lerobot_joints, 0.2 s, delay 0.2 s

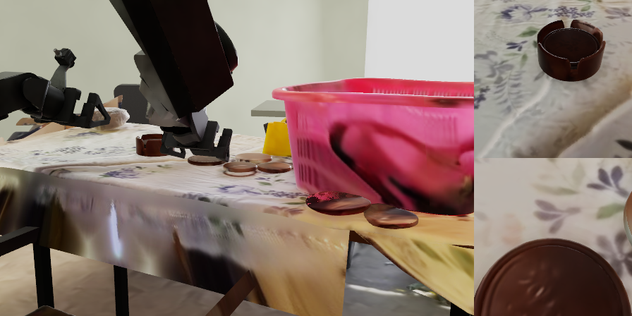R joints -43 -8 61 -40 -46 -32 21, 605 56 18, 75 14 -64, 18 -98 0, 99. L joints -5 -4 1 105 4 1 -33, 438 227 107, 92 1 -40, 1 -100 -1, 99. Camera -320 -555 250, 85 49 -21, 50 -87 0
{"right_j1.pos": -43.1, "right_j2.pos": -7.9, "right_j3.pos": 61.1, "right_j4.pos": -40.4, "right_j5.pos": -45.8, "right_j6.pos": -31.9, "right_j7.pos": 20.6, "right_grip.pos": 99, "left_j1.pos": -4.9, "left_j2.pos": -4.4, "left_j3.pos": 0.9, "left_j4.pos": 104.6, "left_j5.pos": 3.9, "left_j6.pos": 0.8, "left_j7.pos": -32.9, "left_grip.pos": 99}

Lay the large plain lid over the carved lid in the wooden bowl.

{"right_j1.pos": -42.6, "right_j2.pos": -5.3, "right_j3.pos": 62.0, "right_j4.pos": -48.1, "right_j5.pos": -44.3, "right_j6.pos": -35.0, "right_j7.pos": 25.1, "right_grip.pos": 100, "left_j1.pos": -4.9, "left_j2.pos": -4.4, "left_j3.pos": 0.9, "left_j4.pos": 104.6, "left_j5.pos": 3.9, "left_j6.pos": 0.8, "left_j7.pos": -32.9, "left_grip.pos": 99}
